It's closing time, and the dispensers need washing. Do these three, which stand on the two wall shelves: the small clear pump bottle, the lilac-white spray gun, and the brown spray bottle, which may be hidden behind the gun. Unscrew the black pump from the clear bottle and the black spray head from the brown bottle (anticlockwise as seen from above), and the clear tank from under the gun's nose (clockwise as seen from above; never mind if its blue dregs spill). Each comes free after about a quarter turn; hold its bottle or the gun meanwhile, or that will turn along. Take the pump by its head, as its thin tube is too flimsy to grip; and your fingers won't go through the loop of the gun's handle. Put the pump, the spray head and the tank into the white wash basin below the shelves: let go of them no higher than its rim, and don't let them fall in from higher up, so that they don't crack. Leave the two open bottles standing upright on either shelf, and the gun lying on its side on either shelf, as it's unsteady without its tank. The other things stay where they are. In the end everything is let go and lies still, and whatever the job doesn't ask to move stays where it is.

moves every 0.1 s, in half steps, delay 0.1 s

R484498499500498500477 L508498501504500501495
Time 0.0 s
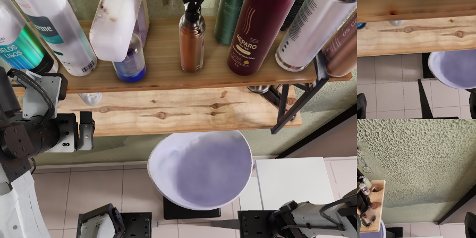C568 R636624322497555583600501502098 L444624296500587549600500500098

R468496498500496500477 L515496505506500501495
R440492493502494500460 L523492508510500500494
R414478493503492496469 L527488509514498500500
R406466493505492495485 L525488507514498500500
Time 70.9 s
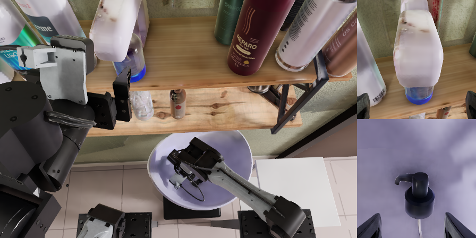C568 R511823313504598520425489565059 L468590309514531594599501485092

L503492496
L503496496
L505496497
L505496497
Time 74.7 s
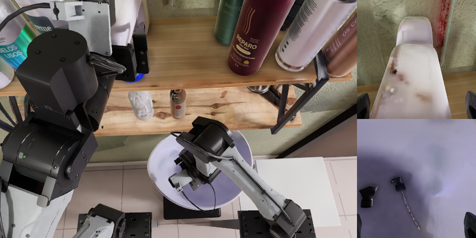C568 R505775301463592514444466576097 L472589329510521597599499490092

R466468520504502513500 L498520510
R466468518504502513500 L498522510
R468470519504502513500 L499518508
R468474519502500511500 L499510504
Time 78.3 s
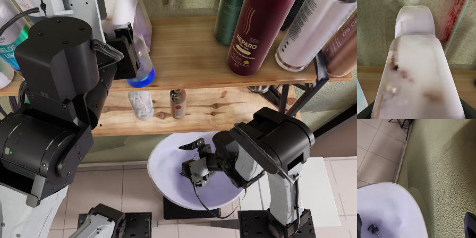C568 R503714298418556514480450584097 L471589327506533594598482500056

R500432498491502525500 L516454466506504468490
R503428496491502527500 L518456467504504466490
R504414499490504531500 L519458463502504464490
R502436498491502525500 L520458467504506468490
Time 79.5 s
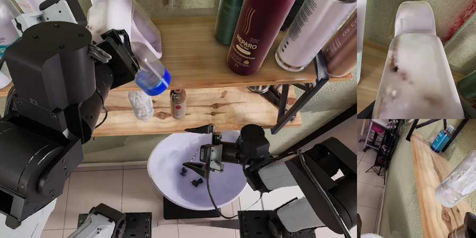C568 R504677300403518517506450587097 L471589320505540591588456514056

R508444503486502520500 L532468467500512465490
R509436504486502520500 L533470465498512465490
R513418506488502524500 L535470464498512463490
R509438506489502518500 L534470469500514467490
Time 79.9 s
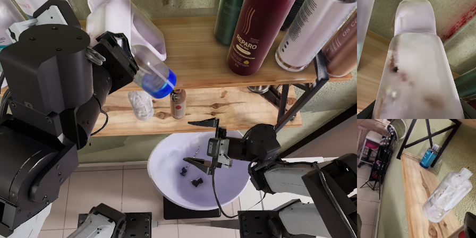C568 R505665301402507517512453588097 L471589318506543590583447519056

R511440506487502518500 L534470468500514465490
R513430506488504520500 L535470466498514463490
R515412509491504525500 L535472462497514461490
R510434510491504519500 L537470466500514465490
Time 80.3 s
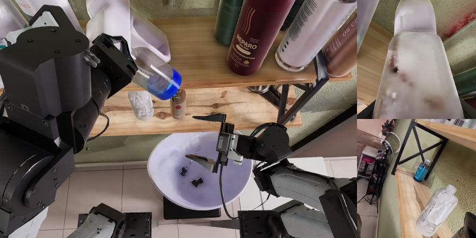C568 R507654300402497518518457589097 L471590316508545589576440524056

R512436510488504520500 L537470466500514465490
R517422509490506523500 L537470464498514465490
R521406508491506527500 L535472462496514463490
R514424511492506521500 L535470466500516467490
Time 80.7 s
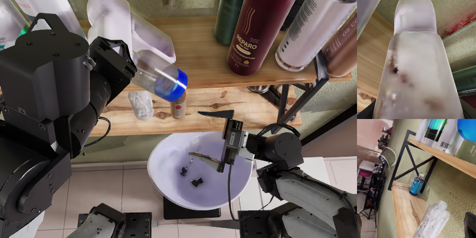C568 R509643298403487518522462590097 L472590314510548587569433528056

R516426513490508523500 L532470467500514467490
R522418512490510525500 L533470465500516467490
R528402511491512529500 L533470463500514465490
R523418516493510525500 L531468465501516470490
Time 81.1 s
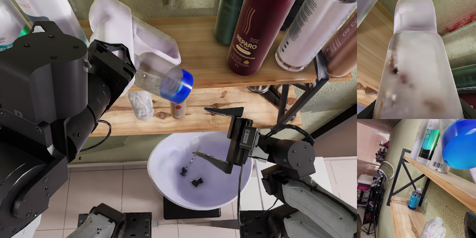C568 R512632296404477518525467591097 L473591312513550586562428532056

R521428518490510525500 L530468467503516474490
R521434520490510523500 L528466468504516476490
R523428516494510523500 L526466470504516478490
R523432518494510521500 L526466470506516479490
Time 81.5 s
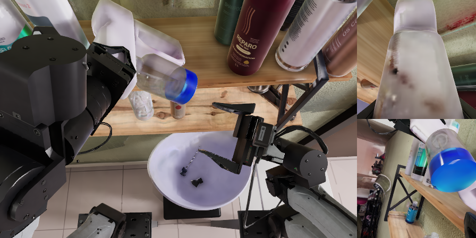C568 R514623295407469520529472591097 L474591311516551585557425534056

R519442518493510519500 L526464470505516481490
R517450517495510517500 L523464474507514483490
R515456519495510515500 L521464473507514485490
R514460523496510513500 L521464475509514485490
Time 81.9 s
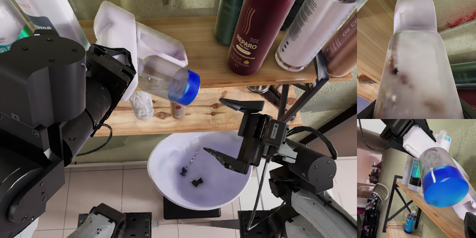C568 R516617294410463522532476592097 L475592310517552584555424536056

R515460521498510514500 L521462475508516487490
R515460521498510512500 L516464480510512490490
R513460519498510512500 L504466487512506492490
R513462519500510512500 L493472495511498496490
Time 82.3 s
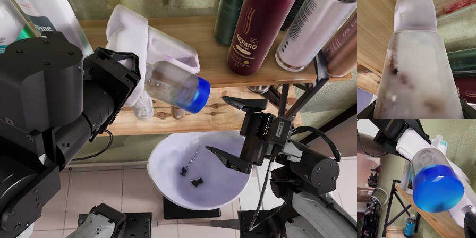C568 R517614294411461523533478592097 L479591307527552581554422532056

R511468520500508510500 L484474499511492498490
R508474522498508510500 L482476501510492500490
R508476522501508508500 L484484501508492499490
R508478522501508508500 L487492502506492501490
